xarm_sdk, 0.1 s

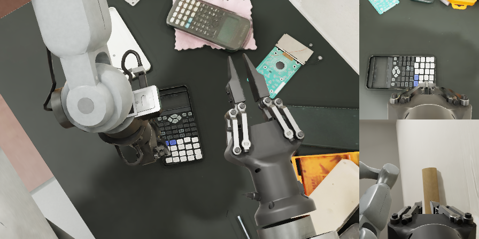R 365 -40 393, 34 93 16, 94 -33 -10, 19. L 289 18 26, 30 -16 -94, -41 -91 3, 7. Camera 143 -227 949, 21 29 -94, 81 -58 0
right.set_servo_cartesian([365.4, -39.8, 393.4, -31.5, -79.4, -78.1])
right.set_gripper_position(185)
left.set_servo_cartesian([289.4, 18.0, 26.3, 178.3, -19.9, -23.9])
left.set_gripper_position(68)

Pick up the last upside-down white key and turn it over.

left.set_servo_cartesian([293.6, 17.4, 55.6, 170.5, -19.9, -20.7])
left.set_gripper_position(19)
